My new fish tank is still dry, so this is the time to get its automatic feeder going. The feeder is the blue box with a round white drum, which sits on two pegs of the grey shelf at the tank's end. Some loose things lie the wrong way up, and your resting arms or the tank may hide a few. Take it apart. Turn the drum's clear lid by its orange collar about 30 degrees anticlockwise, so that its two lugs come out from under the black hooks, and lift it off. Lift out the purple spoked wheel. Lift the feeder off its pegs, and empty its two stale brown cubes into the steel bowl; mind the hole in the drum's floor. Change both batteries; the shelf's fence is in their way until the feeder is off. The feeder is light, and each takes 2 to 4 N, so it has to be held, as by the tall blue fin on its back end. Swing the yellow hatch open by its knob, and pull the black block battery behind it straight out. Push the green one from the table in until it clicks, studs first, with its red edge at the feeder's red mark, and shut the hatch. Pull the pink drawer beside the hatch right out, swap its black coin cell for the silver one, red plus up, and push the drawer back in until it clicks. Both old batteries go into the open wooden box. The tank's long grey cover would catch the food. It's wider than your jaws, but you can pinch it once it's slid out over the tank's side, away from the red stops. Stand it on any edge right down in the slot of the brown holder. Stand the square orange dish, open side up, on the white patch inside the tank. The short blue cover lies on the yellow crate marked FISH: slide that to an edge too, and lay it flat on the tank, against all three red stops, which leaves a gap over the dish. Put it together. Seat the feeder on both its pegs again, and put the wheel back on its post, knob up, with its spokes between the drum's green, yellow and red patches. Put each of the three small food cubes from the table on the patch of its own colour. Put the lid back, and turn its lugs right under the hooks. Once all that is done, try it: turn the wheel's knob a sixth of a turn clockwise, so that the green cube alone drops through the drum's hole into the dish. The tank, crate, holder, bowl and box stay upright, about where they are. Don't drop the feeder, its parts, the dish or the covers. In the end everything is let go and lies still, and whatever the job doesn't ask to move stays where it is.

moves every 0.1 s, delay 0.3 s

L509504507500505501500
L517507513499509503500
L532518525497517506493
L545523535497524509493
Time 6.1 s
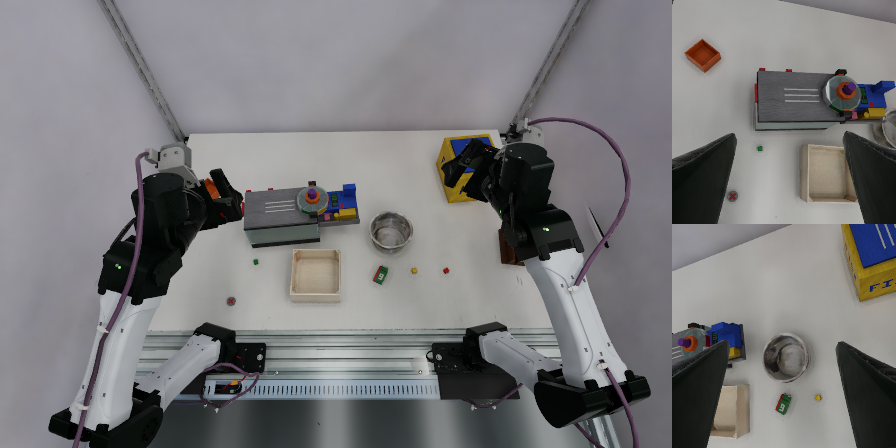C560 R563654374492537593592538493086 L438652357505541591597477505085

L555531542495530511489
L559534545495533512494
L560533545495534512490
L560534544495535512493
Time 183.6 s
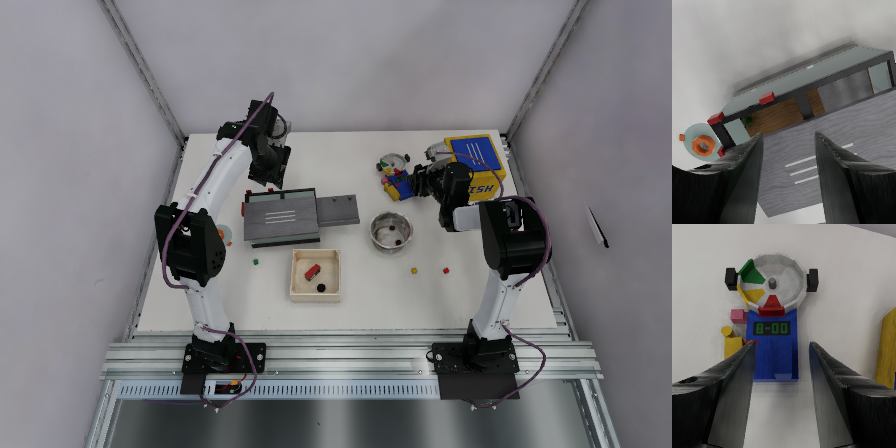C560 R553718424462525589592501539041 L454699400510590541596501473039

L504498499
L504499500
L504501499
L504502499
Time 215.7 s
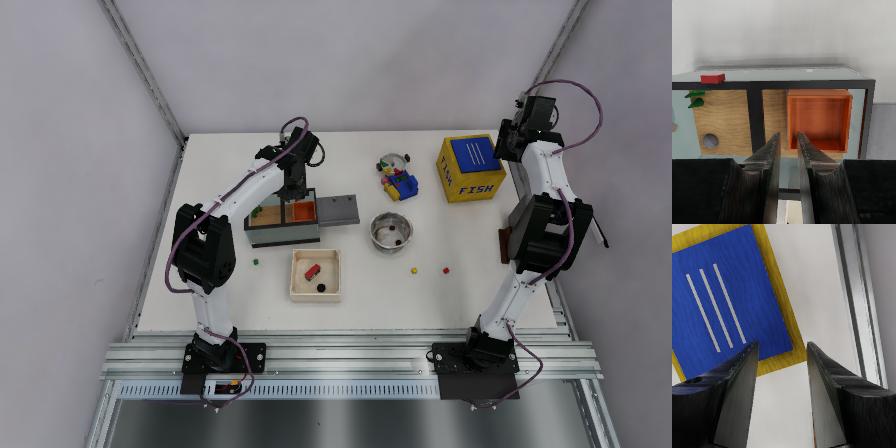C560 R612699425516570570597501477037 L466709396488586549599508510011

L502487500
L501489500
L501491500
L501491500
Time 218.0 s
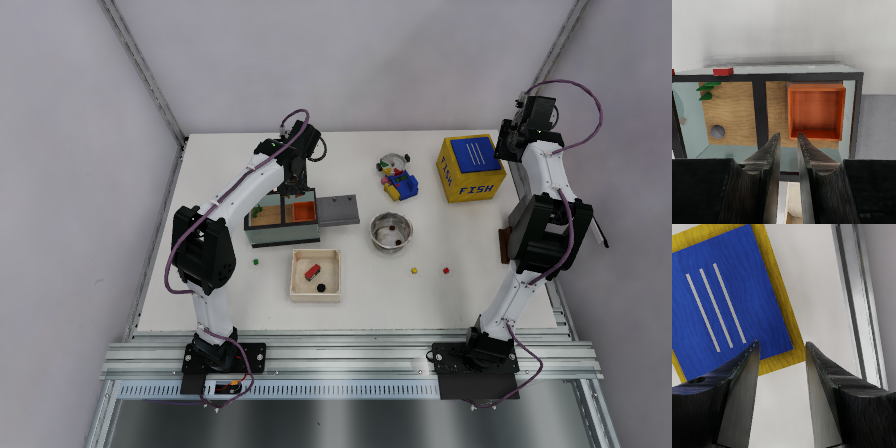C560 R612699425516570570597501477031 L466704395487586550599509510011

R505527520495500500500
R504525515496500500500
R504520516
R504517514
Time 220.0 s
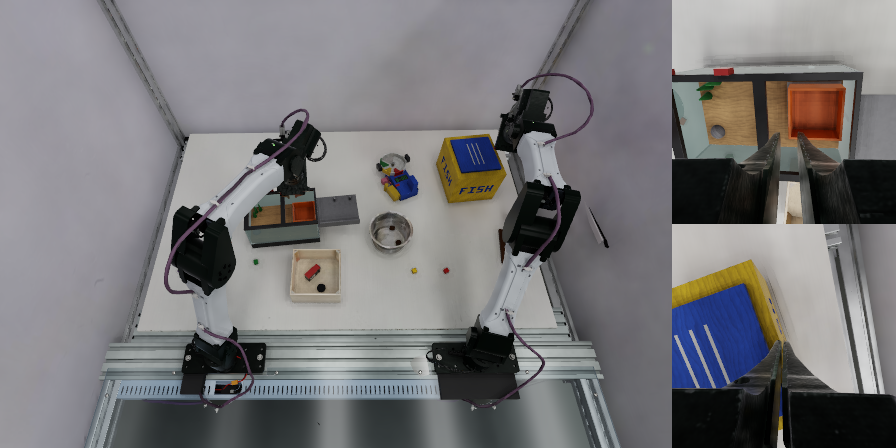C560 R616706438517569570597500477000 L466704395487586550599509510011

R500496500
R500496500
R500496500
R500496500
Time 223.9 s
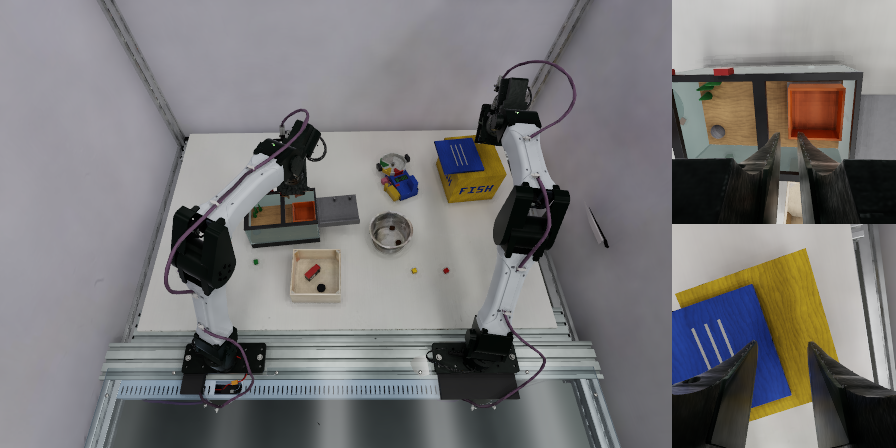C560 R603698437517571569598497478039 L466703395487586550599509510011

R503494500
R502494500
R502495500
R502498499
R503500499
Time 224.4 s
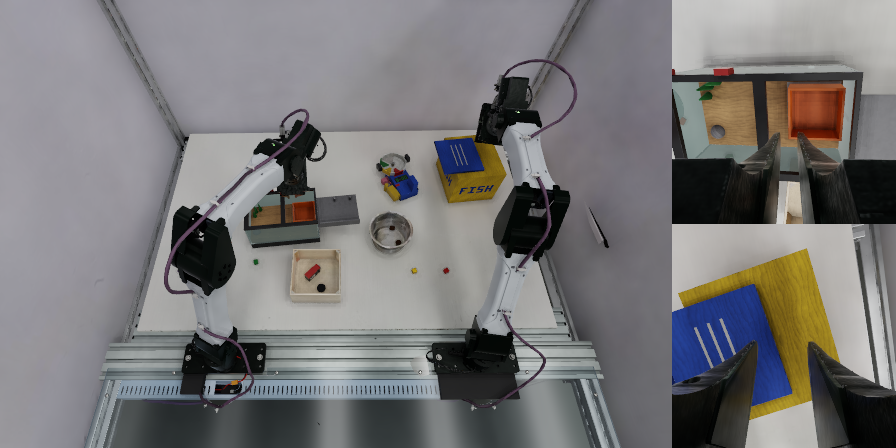C560 R602696437517570569598498478039 L466703395487586550599509510011

R503500499
hold
hold
hold
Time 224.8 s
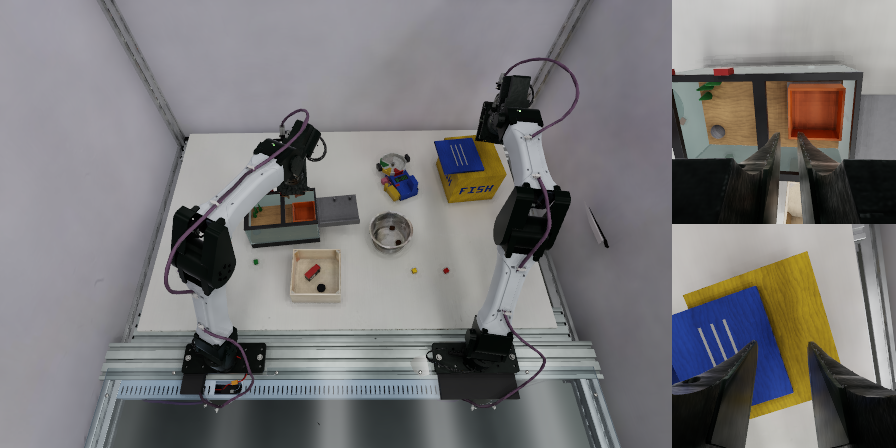C560 R602696437516570569597499478039 L466703395487586550599509510011

hold
R499490496499500490500
R498481492497501480500
R488466487497500467500
R475449484498497456500
R461446481500495450500
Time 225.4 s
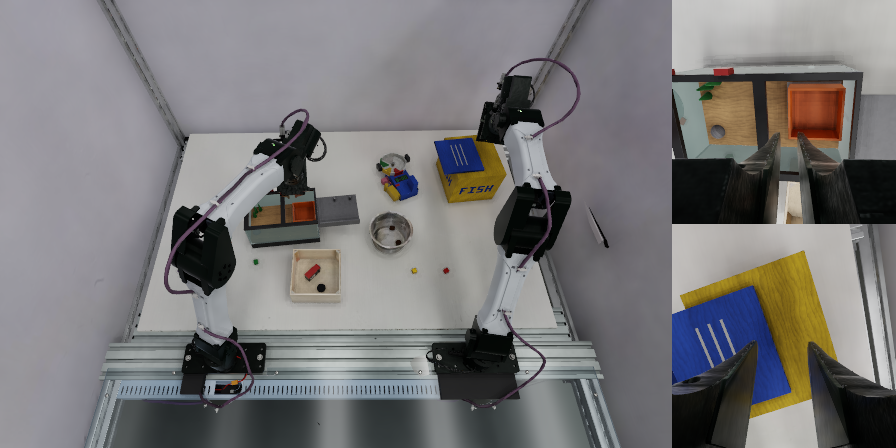C560 R604696436520571568597496476039 L466703395487586550599509510011

R457453477500496448500
R459471475500498448500
R459482478500499448500
R458492479501500449505
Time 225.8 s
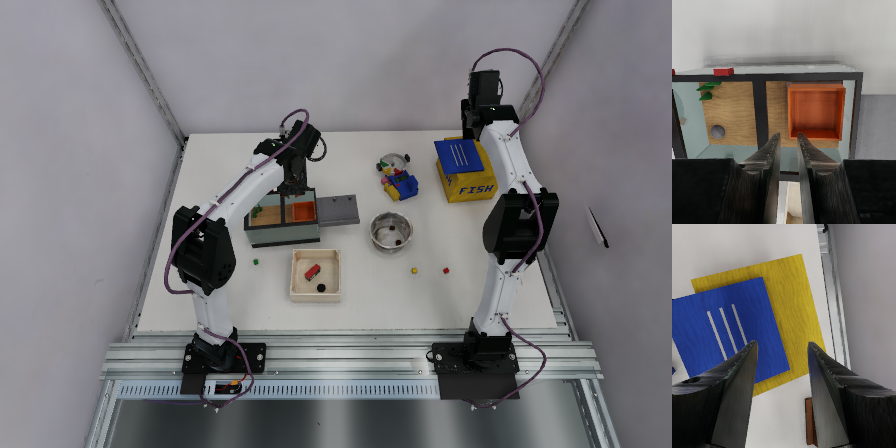C560 R592685433537561570592464483039 L466703395487586550599509510011

R456492481504501450505
R458505481506500453509
R462516480507501455506
R472532482504501461509
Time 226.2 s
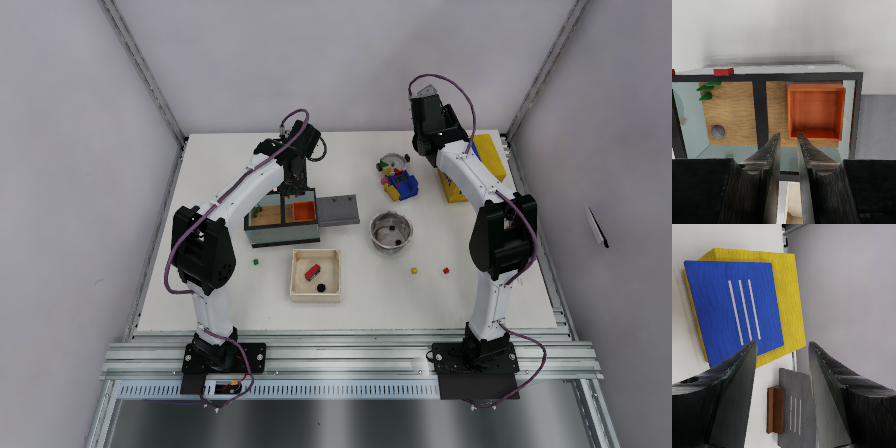C560 R574685426553541574567426494042 L466703395487586550599509510011

R479544486501501465506
R494548492497501473506
R505544495494501480500
R513524497497502489500
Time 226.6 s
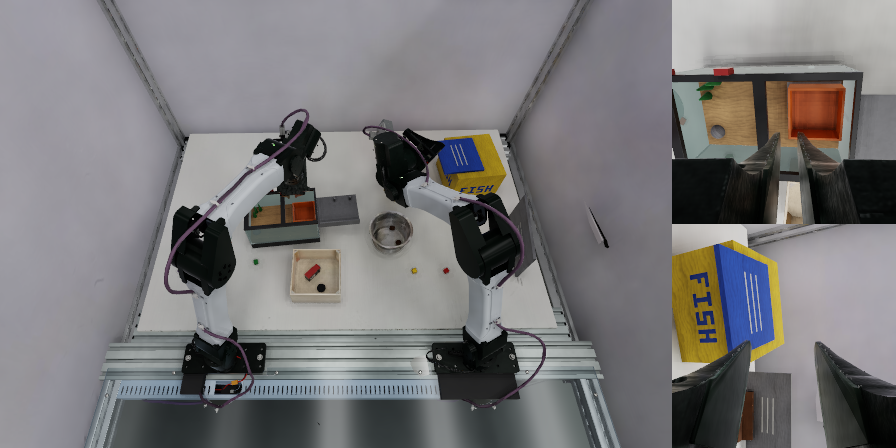C560 R561692421559516579532405495052 L466703395487586550599509510011

R514512498500502494500
R515513497499503496500
R513519497496502496500
R507520496495501496500
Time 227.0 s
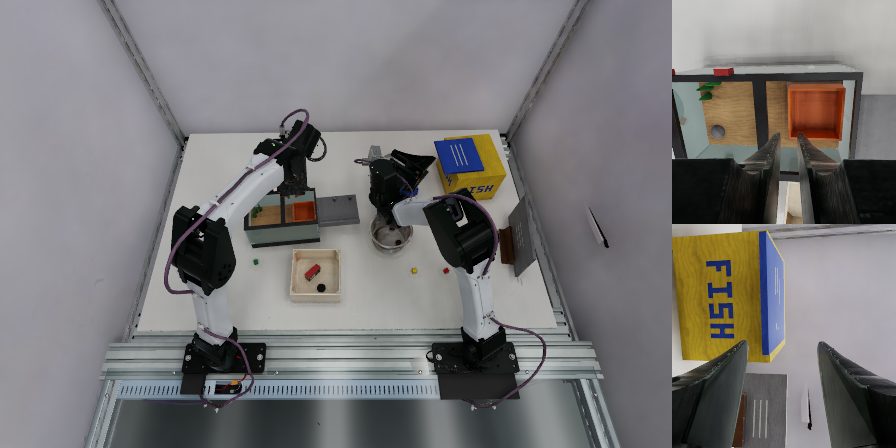C560 R561703421560508580514401499055 L466703395487586550599509510011

R504520496495501496500
R502520496495500496500
R502520496495500496500
R502519496495500496500
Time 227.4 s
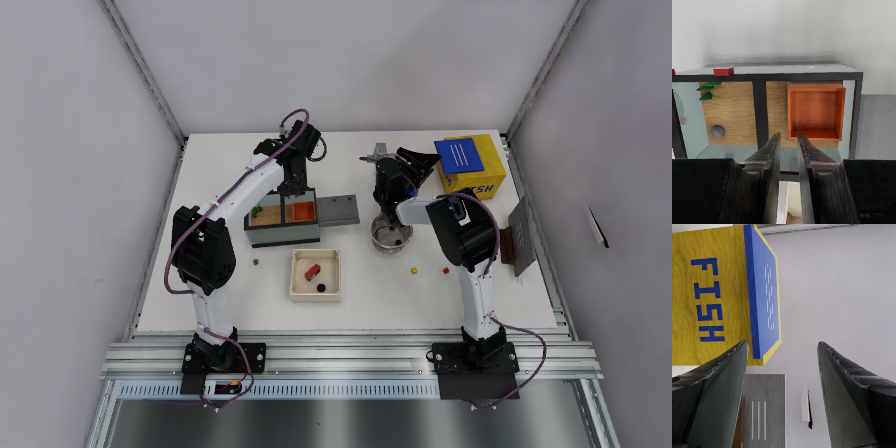C560 R564702421561506579514401497055 L466703395487586550599509510011

R502519496495500496500
R502518497495500497500
R501511498497500498500
R500502499
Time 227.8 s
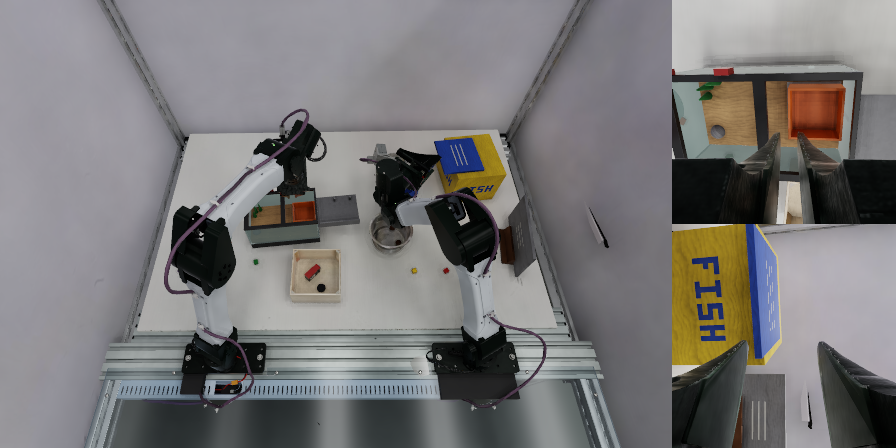C560 R564704421561506579513401498055 L466703395487586550599509510011

R500498500
R500498500
hold
hold
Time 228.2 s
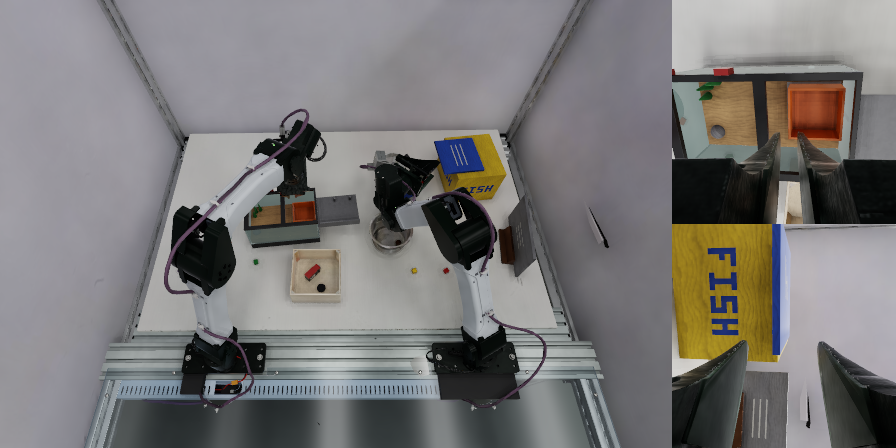C560 R564708420561508579510401502055 L466703395487586550599509510011

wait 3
R508498503
R515498506502499501500
R515498505
R516497505
R513495505
R511495505
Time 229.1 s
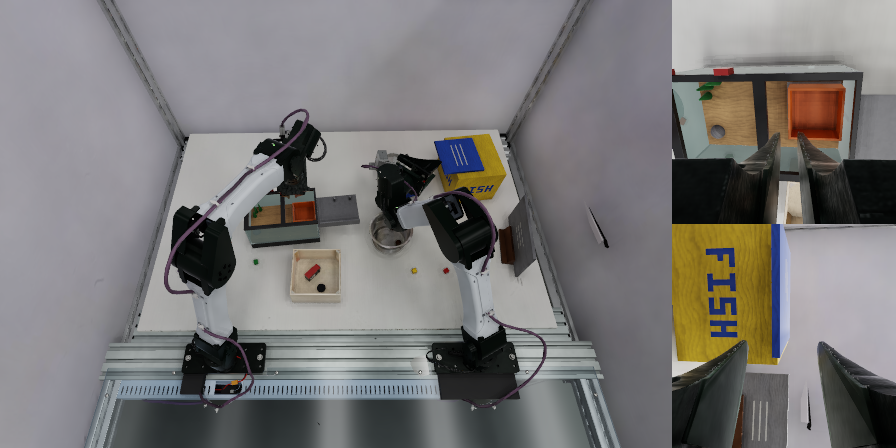C560 R567708421562508578510401501055 L466703395487586550599509510011

R510494504
R509493504
R507493503
R507492503502500501500
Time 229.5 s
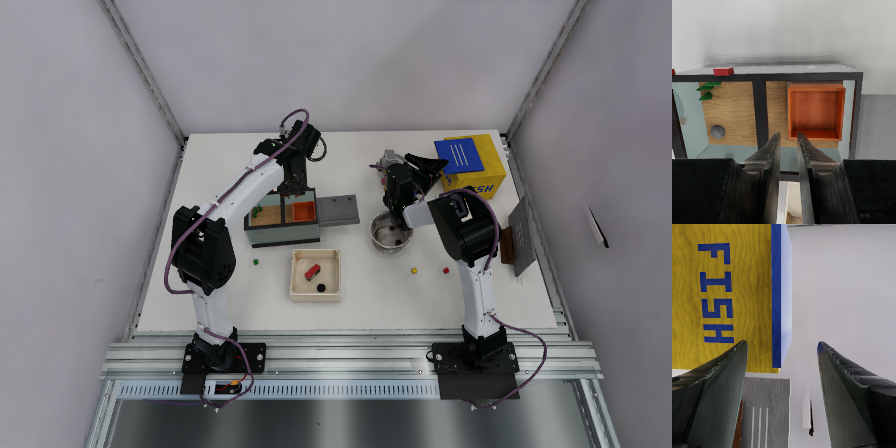C560 R571709422562508578511401501055 L466703395487586550599509510011

R506492502
R506492502
R506492502
R505492502
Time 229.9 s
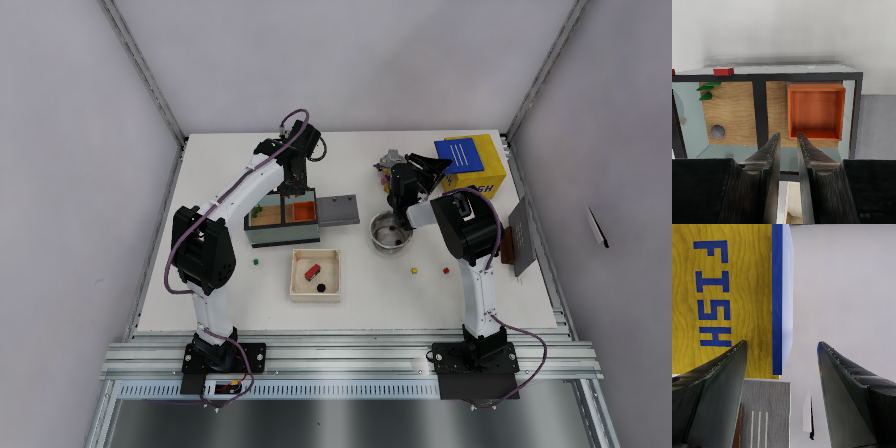C560 R574710422562508578511401502055 L466703395487586550599509510011

R503492501
R501491501
R500491501
R500491501
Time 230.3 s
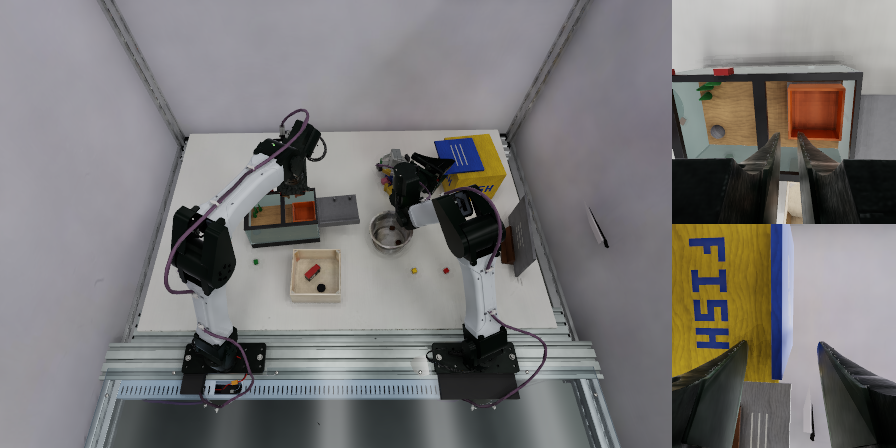C560 R576710423562508578511401502055 L466703395487586550599509510011

R500491501
R500491500
R500492500
R500492500
R500493500
R500496500
hold
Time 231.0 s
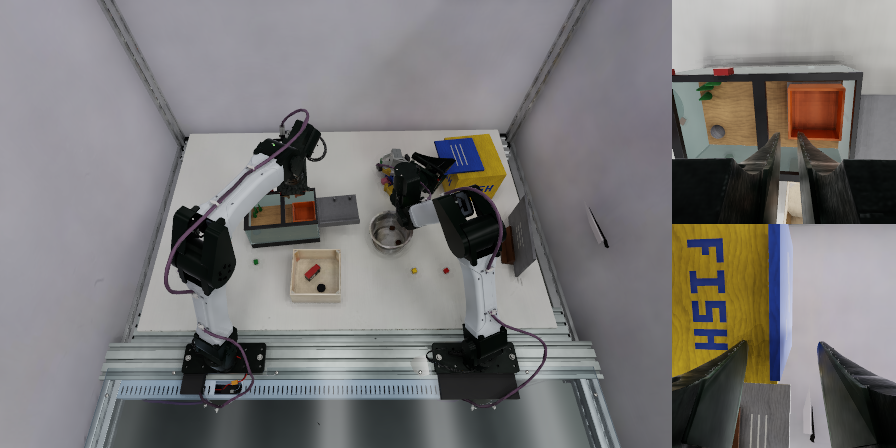C560 R576709423561508579511401501055 L466703395487586550599509510011

hold
hold
R500501500499501499476
R500501500499501499476
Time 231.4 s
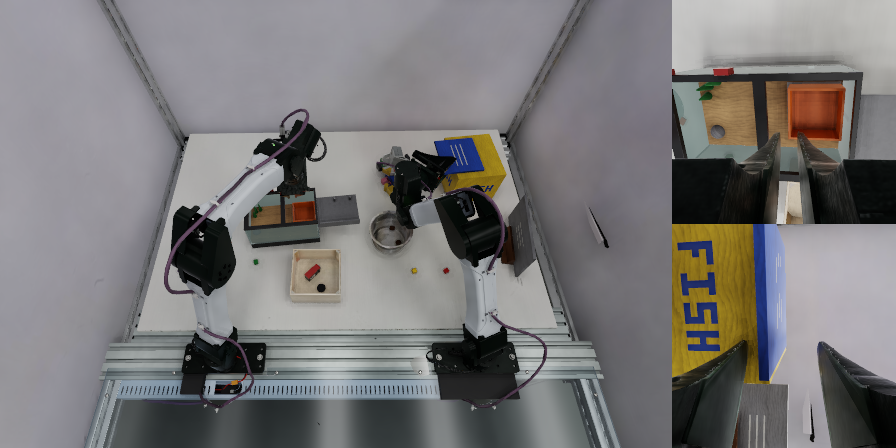C560 R576707423561507579512401500055 L466703395487586550599509510011

R500501500499501499482
hold
hold
hold
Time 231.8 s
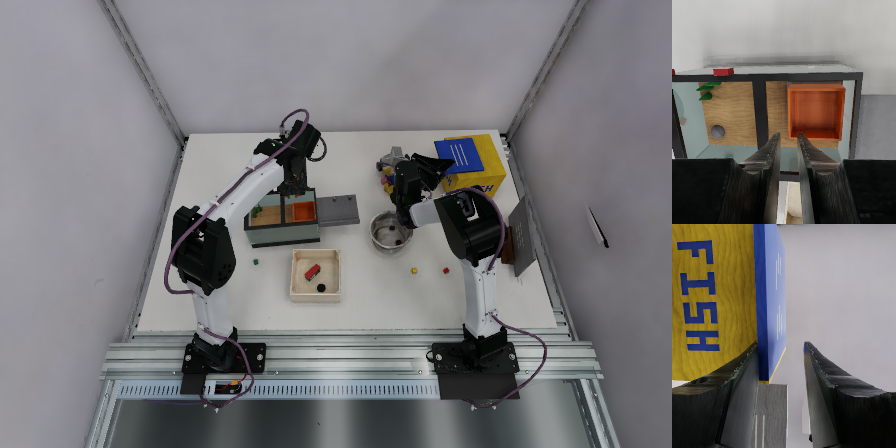C560 R576707423561507579511401500032 L466703395487586550599509510011

hold
R500501500500501500492
R500501500500500500492
R500501501500500500494
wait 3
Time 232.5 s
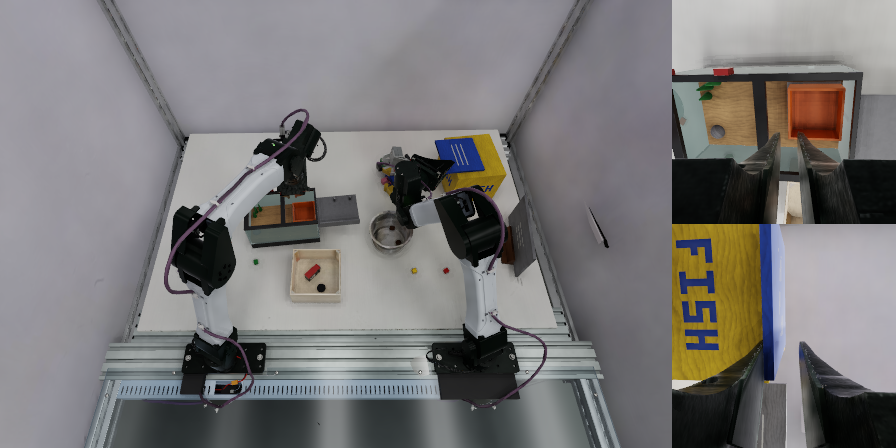C560 R576707423562507578511401500025 L466703395487586550599509510011

R500502500500500500492
R500502500500500500492
R500502500499500500494
hold
R500502500
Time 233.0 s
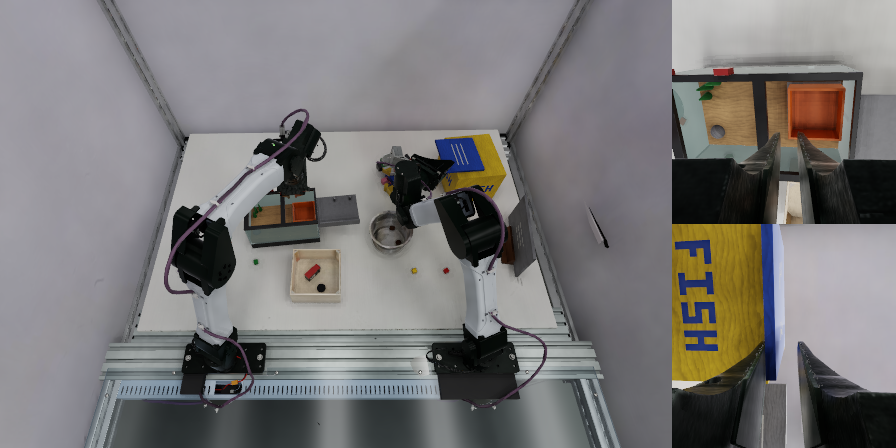C560 R576707423562507578511401500018 L466703395487586550599509510011

hold
R500502500500500500483
R500502500500500500483
R500502500500500500490
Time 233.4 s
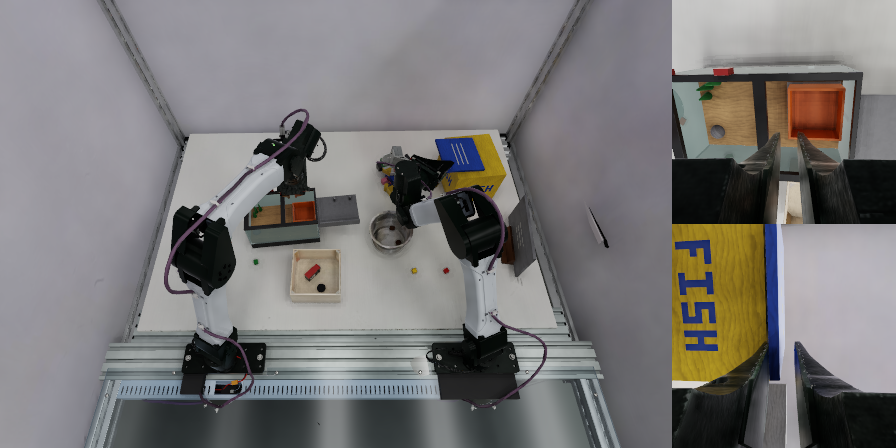C560 R576707423562507578511401500017 L466703395487586550599509510011

R500502500500500500493
R500502500500500500493
R500501500500500500493
hold
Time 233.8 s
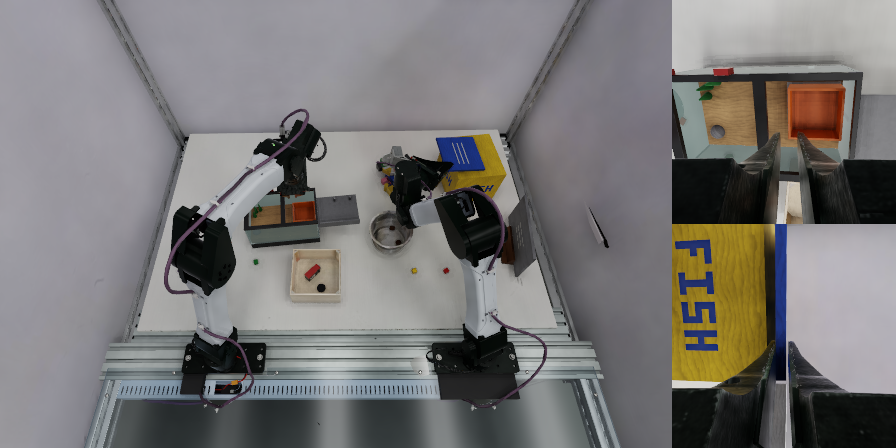C560 R576707423562507578511401500007 L466703395487586550599509510011

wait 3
R498495499499500500493 L493495496503500499500
R496490498498501499493 L486489493506500499500
R488480497498500500493 L472478480510500498500
R481469497 L461461474515501498500
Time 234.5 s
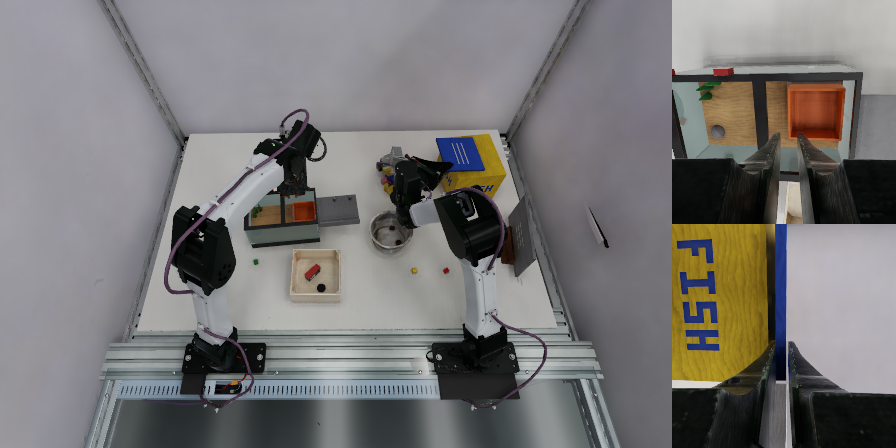C560 R576707423562507578511401500007 L466704395487586550599509510011

R464464491502492501493 L450450467518501497500
R449459485504485503493 L445447465520501498500
R432461475505475504493 L445453462518502499500
R422469467504468503493 L446460460516503500500
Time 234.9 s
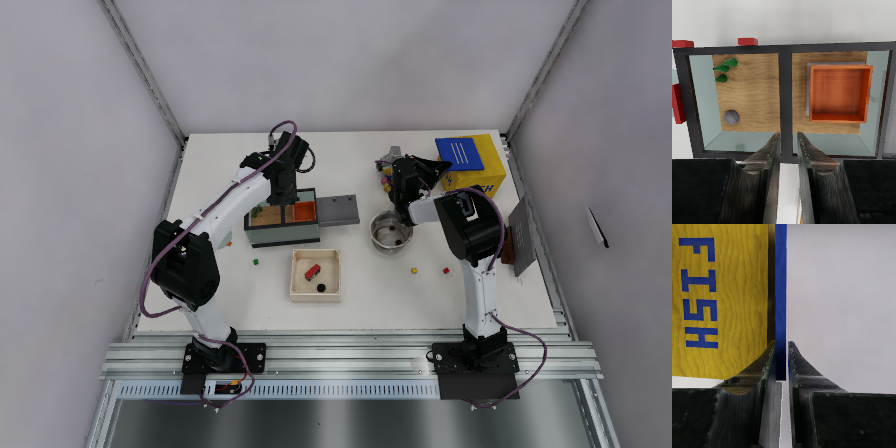C560 R574706423562509578509400504007 L458702387488584553599507511011

R417478463502464502493 L449463460515504500500
R414481464502463502493 L450465460514505501500
R414481464503462502493 L457468464513505501500
R415479464504462503493 L463473468510505502500
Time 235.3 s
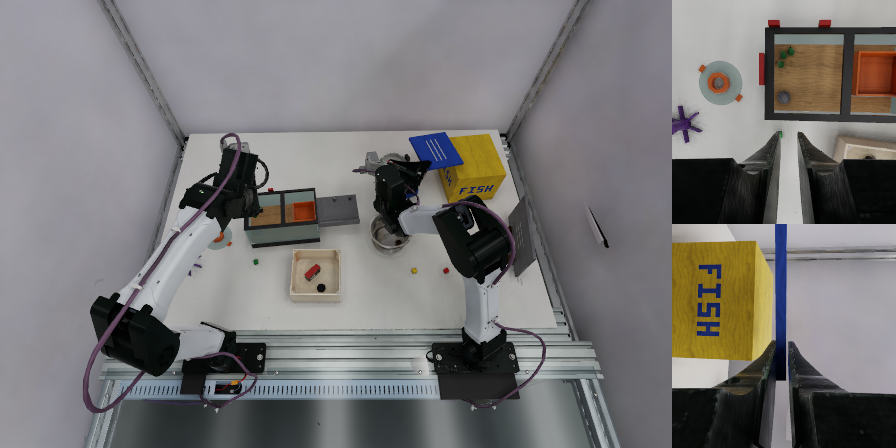C560 R554699415544509590510401505007 L440687373489572568599502514011

R415479462504461503493 L474484475506505503500
R414480461504461503493 L481492481502505503500
R413482459504461504493 L489498486500505503500
R412484458504461504493 L492499489500505502500
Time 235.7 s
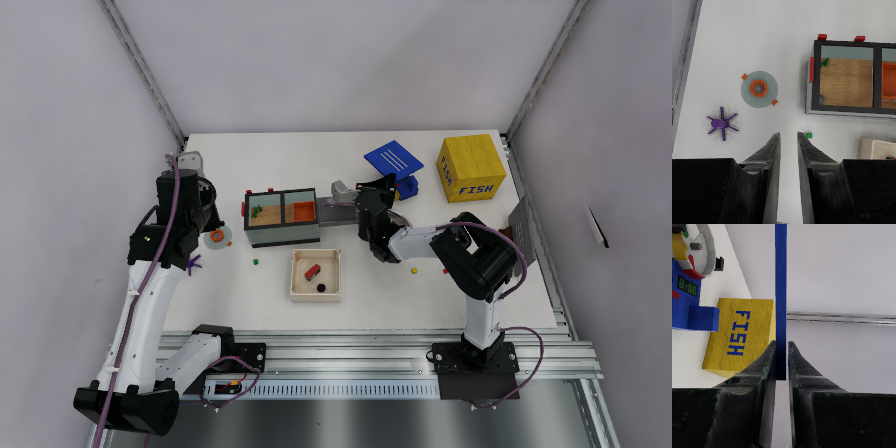C560 R528698404509511599507401510007 L424674362487558580598498517011

R412487456504460504493 L495499492500504502500
R413488456504460504493 L495499493500503502500
R412492455503460504493 L498501496499503502500
R411496455503460503493 L500502497498503501500
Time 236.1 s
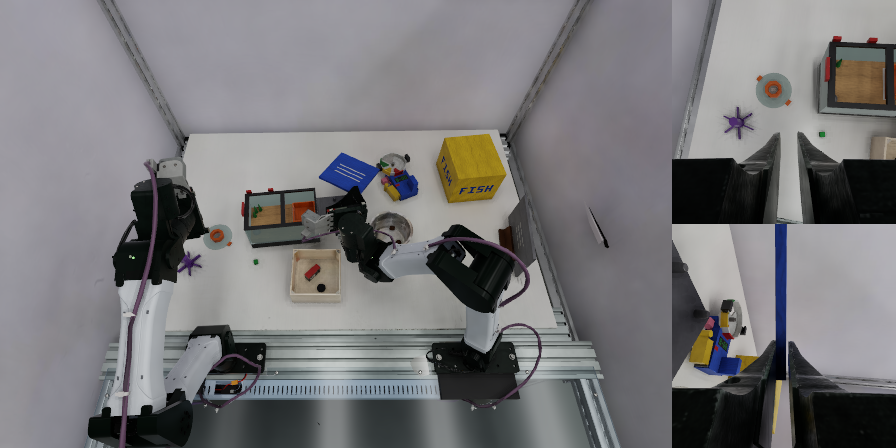C560 R502697392473511596504401513007 L419671358486555582598499517011

R416496459503463503493 L501503498498503501500
R422493462504466504493 L501503498498503501500
R443493471504475506493 L500502499
R459496479505482506493 L500502499
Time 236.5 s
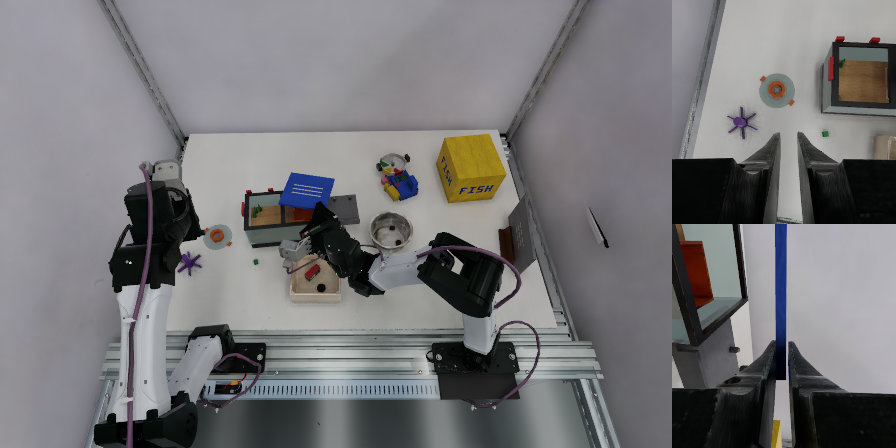C560 R479699380442512580500401514007 L418671357486555583599499517011

R476499486504489506493
R485500490504493505493
R489495492504495505493
R490492492504495506493
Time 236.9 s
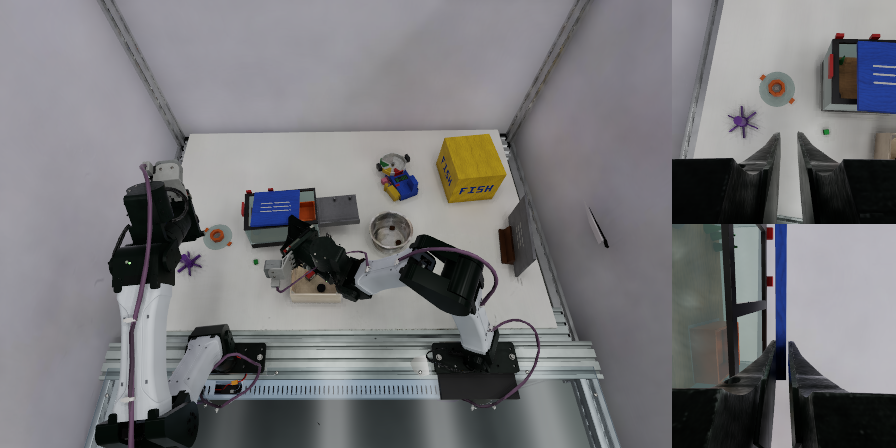C560 R463705373425513565496401515007 L418671356488555582599500515011

R491488492504496506493
R491487492504496505493
R492485492504496505493
R492484492504496505493
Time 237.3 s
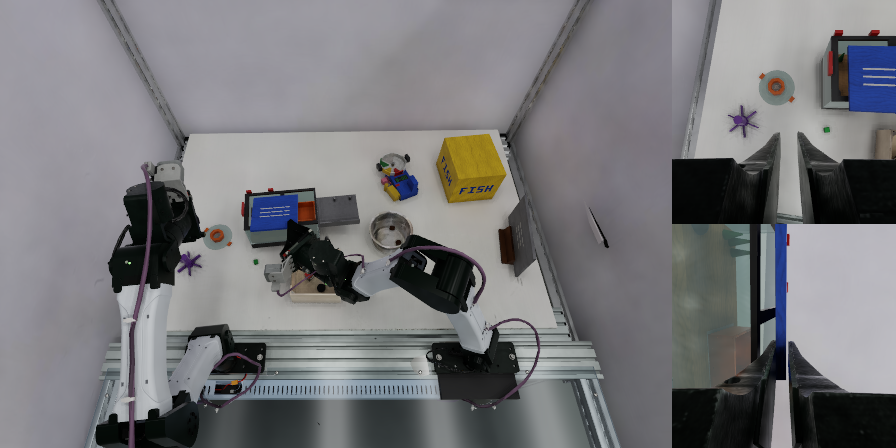C560 R463708373425513565496401515007 L418671356488556582599500514011

R492485492503496505493
R492485492503496505493
R493487493503496504493
R495489495502497503493
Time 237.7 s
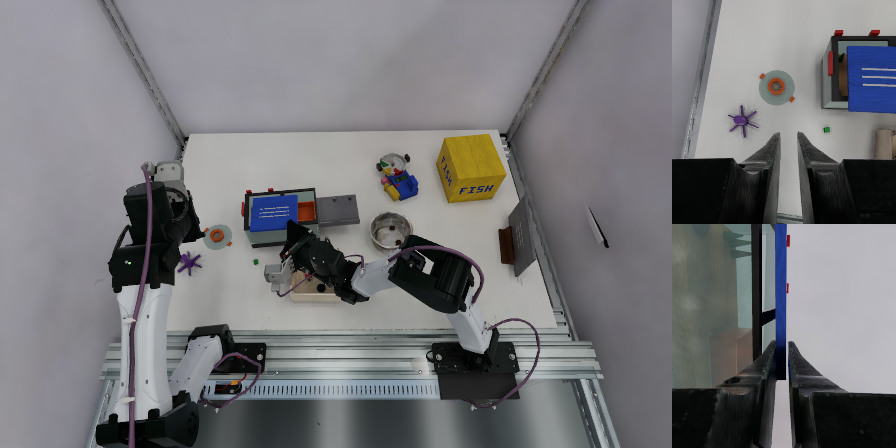C560 R462708373425512565496401514007 L418671356488556582599500514011

R498492498502498502493
R500495500
R500497500
R501498501
